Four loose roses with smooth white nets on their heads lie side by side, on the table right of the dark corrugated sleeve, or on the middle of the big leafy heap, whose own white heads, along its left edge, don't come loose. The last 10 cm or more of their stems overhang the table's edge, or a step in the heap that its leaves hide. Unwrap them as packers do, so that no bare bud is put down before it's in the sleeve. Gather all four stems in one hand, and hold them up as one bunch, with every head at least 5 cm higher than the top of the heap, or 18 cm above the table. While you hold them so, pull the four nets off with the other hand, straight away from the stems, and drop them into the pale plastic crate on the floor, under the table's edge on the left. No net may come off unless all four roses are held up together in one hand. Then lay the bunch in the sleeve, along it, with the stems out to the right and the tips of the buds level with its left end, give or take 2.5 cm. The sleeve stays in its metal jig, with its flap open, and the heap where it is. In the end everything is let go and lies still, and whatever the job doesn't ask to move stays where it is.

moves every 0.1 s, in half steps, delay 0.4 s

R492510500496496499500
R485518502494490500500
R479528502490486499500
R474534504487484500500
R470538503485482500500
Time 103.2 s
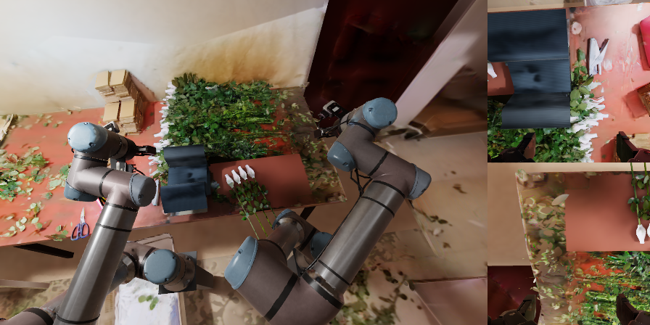C558 R577668386496587548400501490087 L396672371495589545400497494087

R476532503490486499500
R474532502490484499500
R474532502490484499500
R472534502489482496500
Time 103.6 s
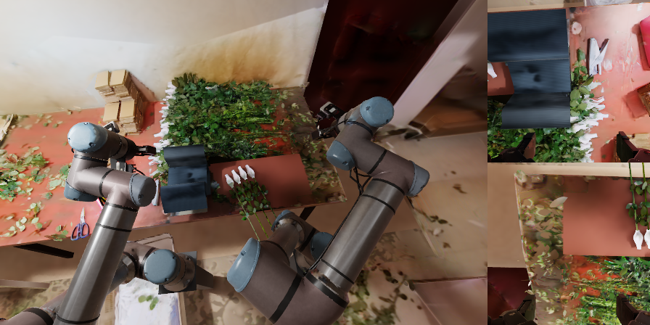C558 R575670387494589545401501485087 L396672371495589545400497494087

R470536501489480496500
R468538501487478496500
R470534501489480496500
R471534499489480496500
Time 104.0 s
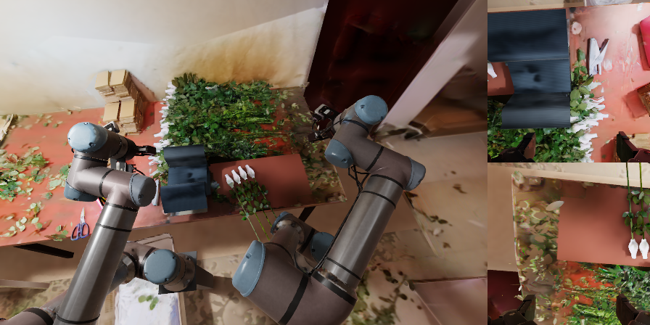C558 R572674387491591541402500479087 L396672371495589545400497494087

R469534499489480496500
R469536499489480496500
R467536498489480496500
R467538498489480496500
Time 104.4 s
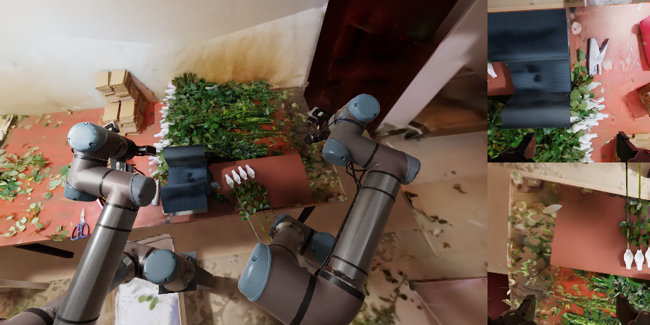C558 R568678387490593535404501471087 L396672371495589545400497494087

R471532497490482499500
R471532497489482496500
R470532497489480496500
R468534494489480496500
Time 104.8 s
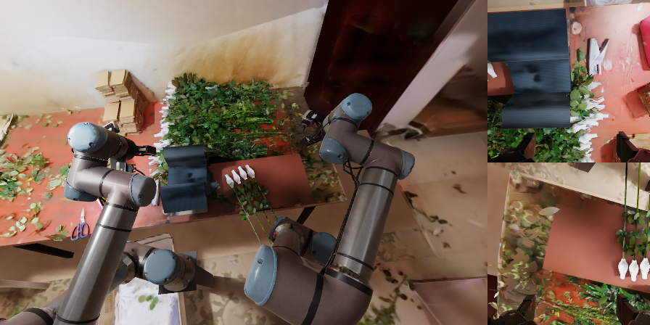C558 R565682387489594531407500464087 L396672371495589545400497494087

R466536494489478496500
R466536494489478496500
R472530495490482497500
R473530494490482497500
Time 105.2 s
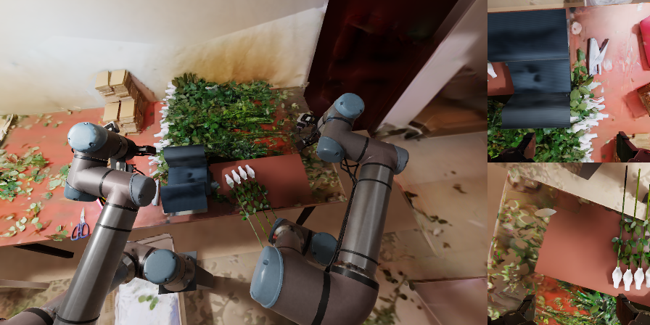C558 R561686387487596525410500456087 L396672371495589545400497494087

R473530494490482497500
R469532492489480494500
R467534492489478494500
R468536490489478494500
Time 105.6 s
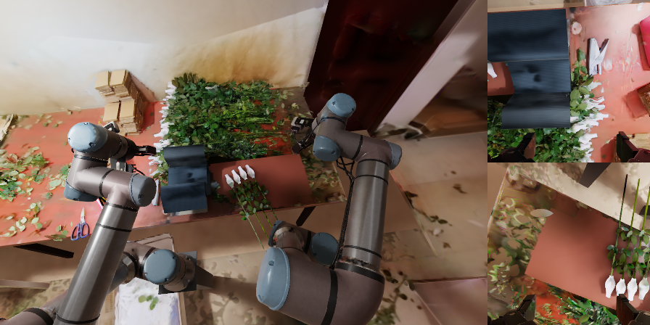C558 R557690386487597519414499448087 L396672371495589545400497494087

R473530492491482495500
R473530492490480497500
R471530491491480495500
R470532489489478494500
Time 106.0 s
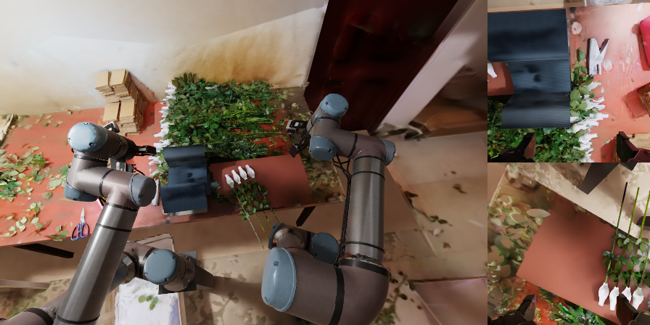C558 R553694385487598514419498442087 L396672371495589545400497494087

R468534488489478494500
R467534485489478494500
R472528489491482495500
R473528487491480495500
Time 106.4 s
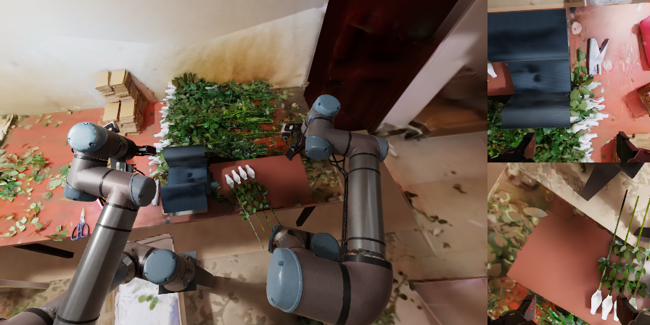C558 R550698384488599510424497435087 L396672371495589545400497494087

R473528487491480495500
R471530485489478494500
R469532484489478494500
R467534483489476494500
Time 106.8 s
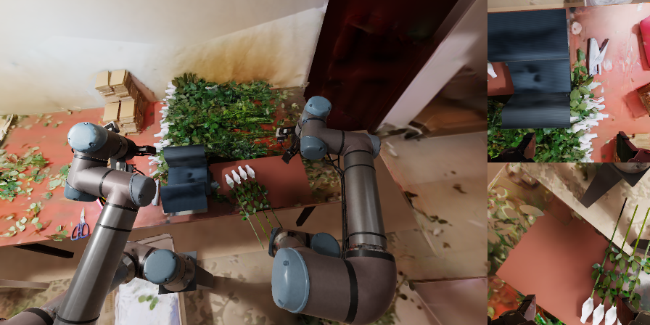C558 R547701383490599505429496429087 L396672371495589545400497494087

R468534482489476494500
R468534482489476494500
R468534482487476494500
R469534480487476494500
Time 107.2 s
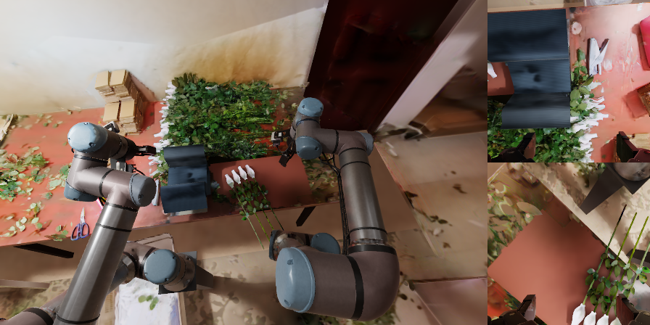C558 R543705381492600500436494423087 L396672371495589545400497494087

R470532482489476494500
R471532480490476493500
R471532478490476493500
R471532478490476493500
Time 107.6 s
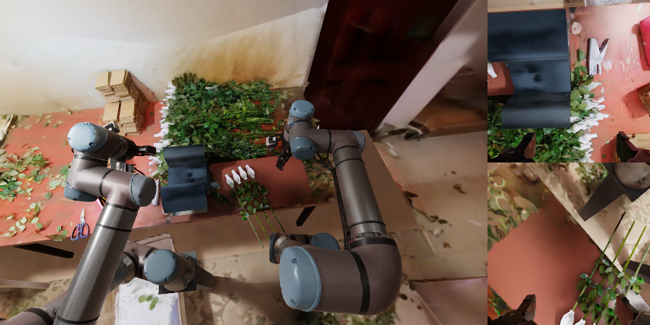C558 R539709379494600494444492418087 L396672371495589545400497494087

R469532478490474493500
R473530479490476493500
R474530477490476493500
R474530477490476493500
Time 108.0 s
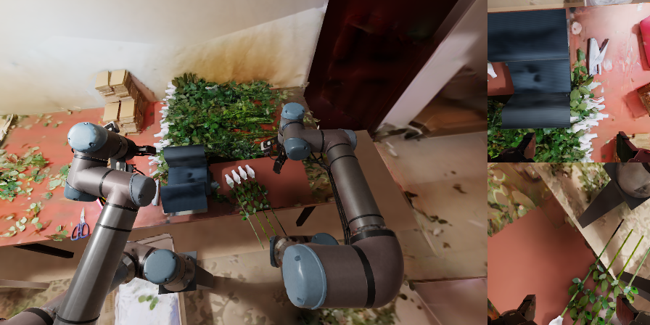C558 R535713377498599490452490413087 L396672371495589545400497494087

R472530475490476493500
R472532475490474493500
R474528477492476493500
R474528475490476493500
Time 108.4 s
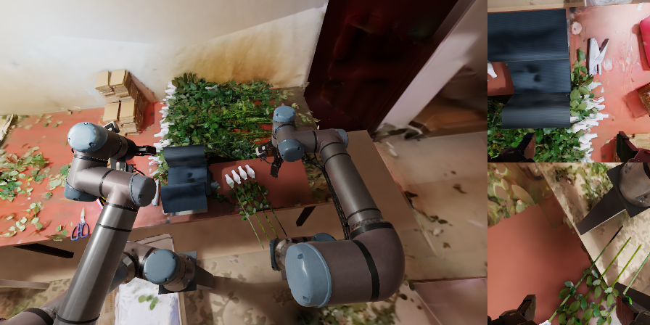C558 R532716374502599485461487409087 L396672371495589545400497494087

R474528475490476493500
R475530473490474493500
R475530473490472493500
R478526476492476493500
